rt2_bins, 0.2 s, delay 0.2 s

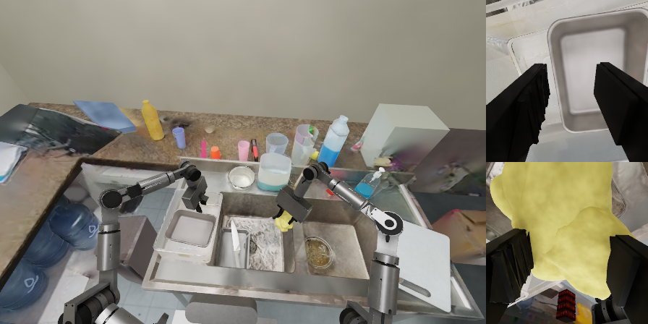R 428 -210 238, -14 18 -97, -68 -73 -4, 48. L 500 193 181, -3 -11 -99, -97 24 0, 38. Camera -64 -42 1123, 69 4 -73, 8 -100 2

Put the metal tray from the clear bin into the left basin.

0 128 128 128 128 128 128 232 127 126 129 128 128 126 128
